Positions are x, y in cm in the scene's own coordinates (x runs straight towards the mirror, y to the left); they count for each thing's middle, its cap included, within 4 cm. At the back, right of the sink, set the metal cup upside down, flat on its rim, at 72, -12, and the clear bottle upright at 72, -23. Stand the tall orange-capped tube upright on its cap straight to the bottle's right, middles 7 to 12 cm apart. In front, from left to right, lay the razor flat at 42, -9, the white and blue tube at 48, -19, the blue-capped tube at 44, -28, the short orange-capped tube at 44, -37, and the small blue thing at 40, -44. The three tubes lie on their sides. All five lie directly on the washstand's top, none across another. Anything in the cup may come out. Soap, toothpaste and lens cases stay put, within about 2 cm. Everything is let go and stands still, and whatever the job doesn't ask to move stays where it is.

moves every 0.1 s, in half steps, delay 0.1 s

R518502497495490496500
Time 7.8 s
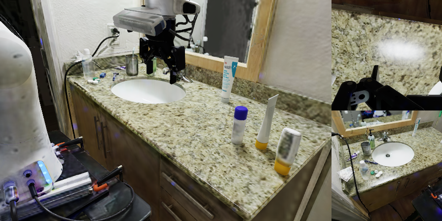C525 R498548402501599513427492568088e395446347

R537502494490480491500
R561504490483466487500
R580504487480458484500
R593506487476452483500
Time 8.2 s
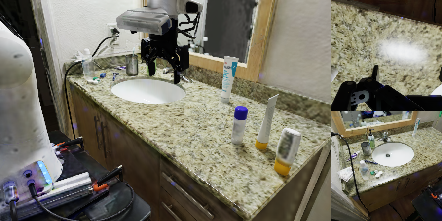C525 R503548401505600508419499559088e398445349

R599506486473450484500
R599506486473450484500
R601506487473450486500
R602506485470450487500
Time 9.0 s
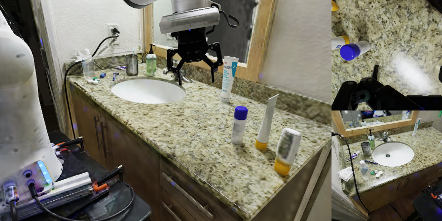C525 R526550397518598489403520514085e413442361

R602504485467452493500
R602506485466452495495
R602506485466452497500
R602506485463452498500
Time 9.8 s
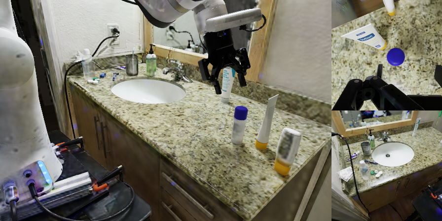C525 R551552392532589467410517460077e430444375

R574504490473470501500
R570502488475472501500
R568502488475472501500
R553500490484480500500
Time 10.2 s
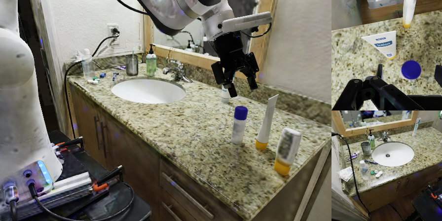C525 R559554391535585460416510447077e436446380

R548502491485482500500
R542502491485484500500
R540502490485484500500
R538502490487486501500
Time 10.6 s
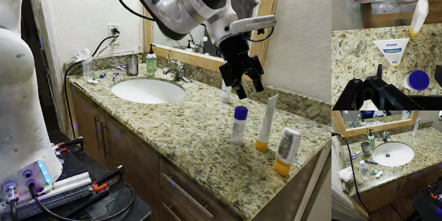C525 R564555390537582457420505440077e439448382

R536502489489486501500
R536502489490486499500
R536502489490486499500
R531500492492488500500
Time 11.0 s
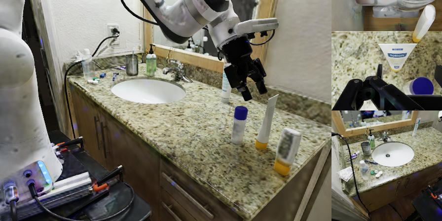C525 R567556389539580455423501436077e441449384

R525500492494492498500
R520496495496494499500
R518496495
R516494496
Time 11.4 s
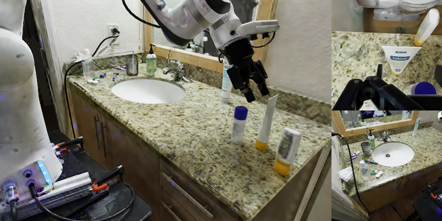C525 R568556389540579454424499435077e443450385

R516494496
R516496496
R514496496
R514496496
R514496496
R514496496
R514496496
R514496496
R509498496
R505500497
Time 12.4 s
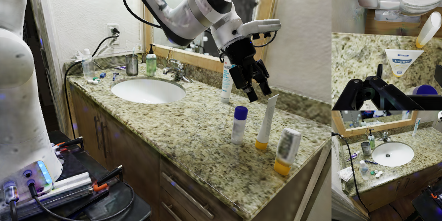C525 R569555389540579454425499434077e443450385

hold
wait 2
R512514493500502500500
R523530486500504500500
R531546478500506500500
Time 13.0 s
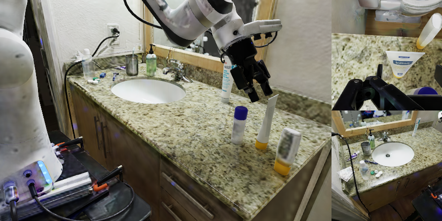C525 R570556388541579454425499433077e445451385

R535558472500508500500
R532556474502506499500
R529550479502506499500
R520536487502506499500
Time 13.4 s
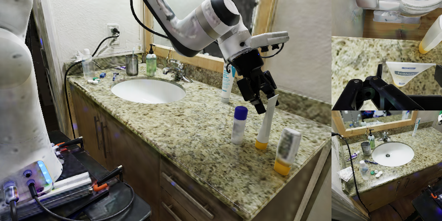C525 R575564383540579453425498434077e450454388

R512524493503506497500
R508514500503506497500
R504508501503506497500
R501504502503504497500
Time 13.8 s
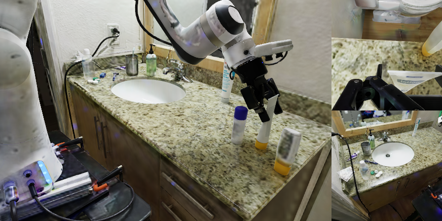C525 R577567382540579452425498434077e453456389

R501502502503504497500
R499502502502504499460
R500504500502506499460
R500504500502504499460
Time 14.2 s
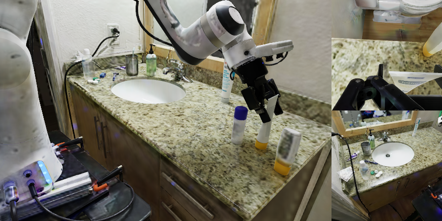C525 R577568382540579453425498434064e453456389

R499502502502504499460
R499502502502504499460
R499502504502504499460
R497474503502504499460
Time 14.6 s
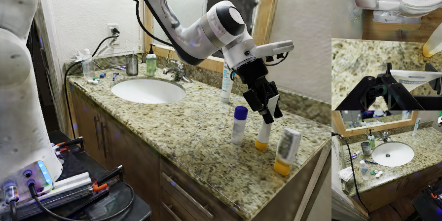C525 R577568381540579453425498434052e453456389

R497448503502504499460
R498426501
R490412499
R484430500501506502490
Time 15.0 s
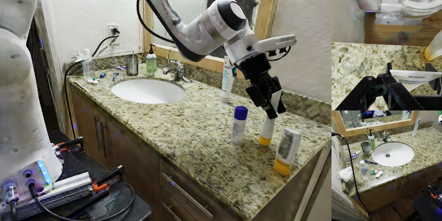C525 R580561382542578453425500434052e452455388

R479456500503506503490
R476480504503506505490
R476494504503504505490
R476496504501504504490
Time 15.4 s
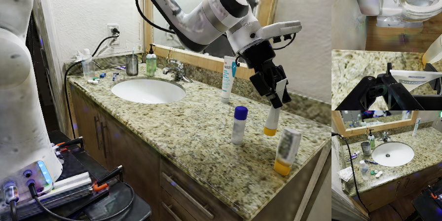C525 R580556381542578453425501434052e449453386

R476496504501504504490
R476496504501504504490
R476496504501504504490
R476496504501504504490
R477496506503504505490
R481496507
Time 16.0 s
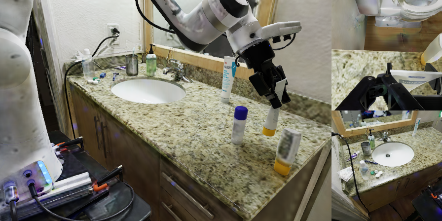C525 R579556381541578452424500435052e449453386

R486496504
R489498501
R490500499
R492500500
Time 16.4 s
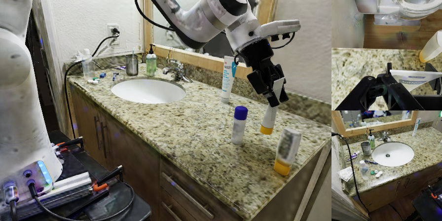C525 R578555382540579453423500436052e448453386

R494500500
R494500500
R496500501
R496500501
R496500501
R496500501
R496500501
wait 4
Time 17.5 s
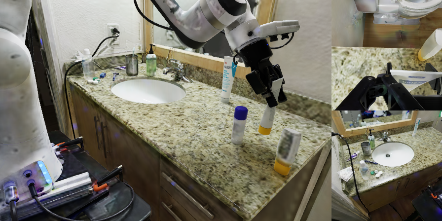C525 R577555382539579453423500436052e448452386

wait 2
R521502522
R539506546
R548506551
R566510562
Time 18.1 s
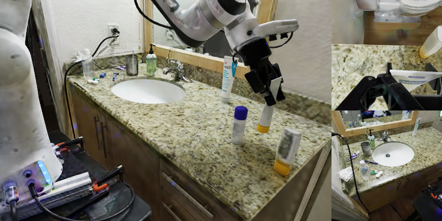C525 R578555386539580455423501436052e449453387

R579516566
R586518570494502498490
R592522574494502498490
R595524575494502498490
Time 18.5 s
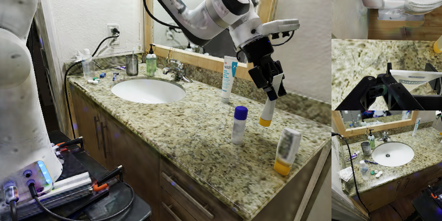C525 R585556396538580454423500436052e454458392

R595526575495502496490
R594528572495502496490
R587530566
R581530558
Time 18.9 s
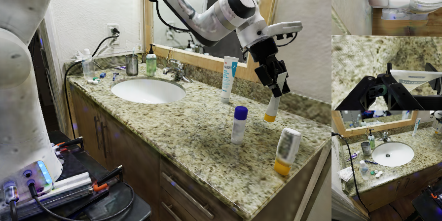C525 R593558406538580454423500436052e461466398

R572528547
R561524534
R553528525
R545530517
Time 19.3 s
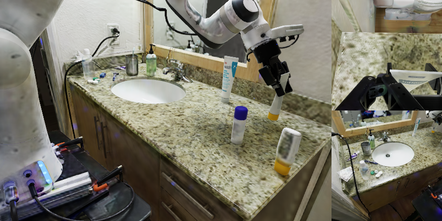C525 R599560412538579453423500437052e466473402

R538532513
R535532510
R532532511
R529532508
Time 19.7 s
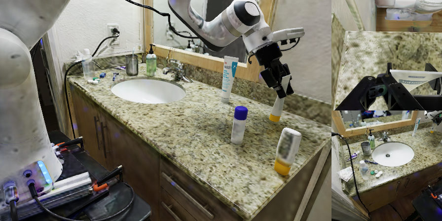C525 R601562414538579452423499437052e468477403

R526534505
R522530502
R522524502
R522518502
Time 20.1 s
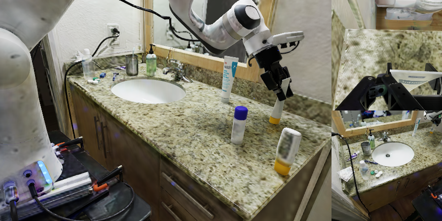C525 R602565414538579452423499437052e470479404

R522516504
R520516503
R520516503
R518516503
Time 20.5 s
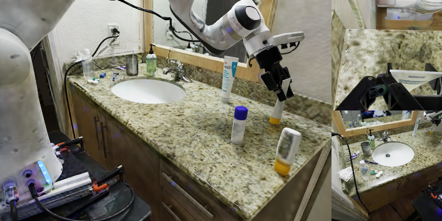C525 R602565415538579452423499437052e470479404

R516512502
R514510502
R514510502
R512510501
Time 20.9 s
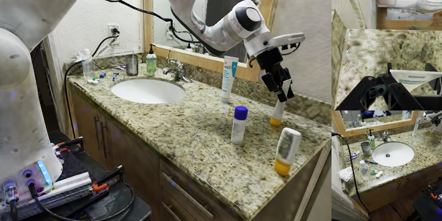C525 R603566415539579452423499437052e471480404

R510508501
R508506500
R506506502
R506506502
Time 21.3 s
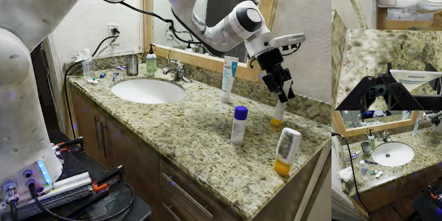C525 R604566415539579452423499437052e471481404

R504506501
R504504501
R504504499
R504504499
R504504499
R504504501
R504504501
R504504501
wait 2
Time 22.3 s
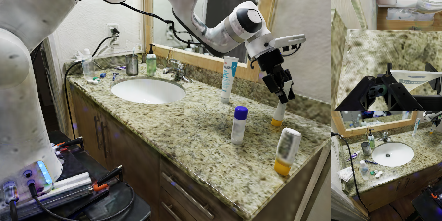C525 R604567415539579452423499437052e471482404

hold
hold
hold
R499498502500502500518
R499496502500502500518
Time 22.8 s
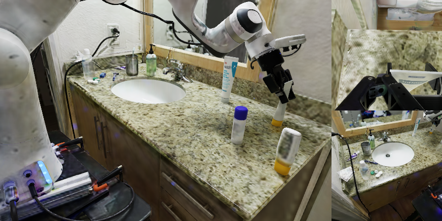C525 R605567415539579452423500437052e472482404

R485472517500502500518
R473448530500502500512
R458428538515506500500
R449416542529512500500
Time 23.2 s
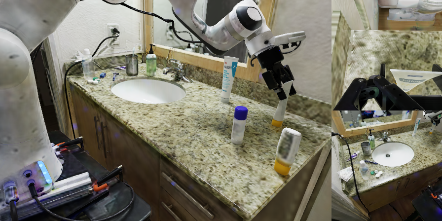C525 R604563418540579453422502437070e470480404

R440410523541516501500
R433412502547518503500
R422438468550518506500
R413460447552518506500
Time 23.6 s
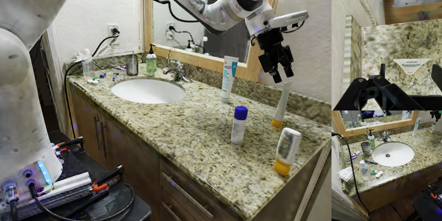C525 R600549422537587468417515446070e466471399

R406484434552518506500
R399500430552516506500
R395506431552516506500
R392508432552514508500
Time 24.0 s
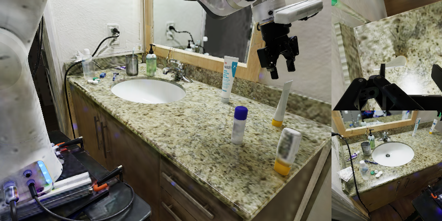C525 R594546414533593485412525460070e459461390

R390508432550514508500
R392508432550514508500
R394510433549516510500
R396512433549516510500
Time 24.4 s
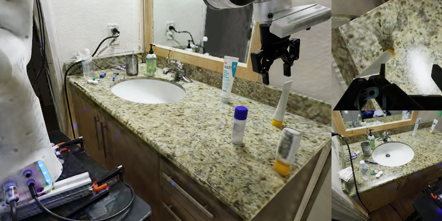C525 R582547403527596510407529478070e450453379

R401514433547516511500
R404516434547516511500
R406522436544516512500
R403528438546514515500
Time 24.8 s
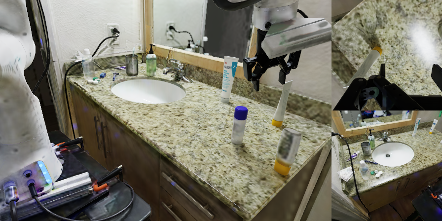C525 R572549393524592531404526496070e444449373

R406538442545514517500
R412546444547514517500
R432534460532508513500
R444540472530508513500
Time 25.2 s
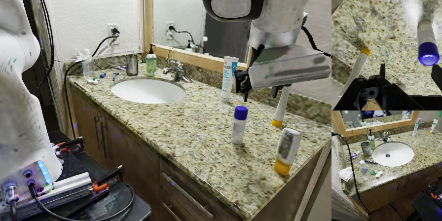C525 R562555384520585550402517509070e443448369

R455542483526506511500
R460548487528506512500
R467542484520504510500
R472540488516504509500
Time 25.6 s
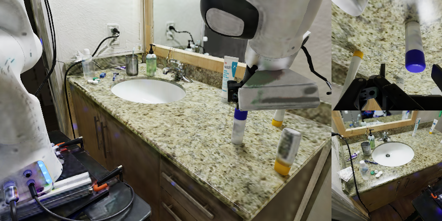C525 R558560382517579559402510515070e444449367

R477534494514502508500
R479530500515502506500
R482528499515502506500
R485526496513502506500
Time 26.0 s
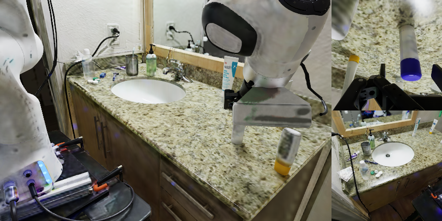C525 R557564383515575564402505518070e448450366

R485526494513500506500
R487524494512500503500
R490520493512500503500
R491514493508500502500
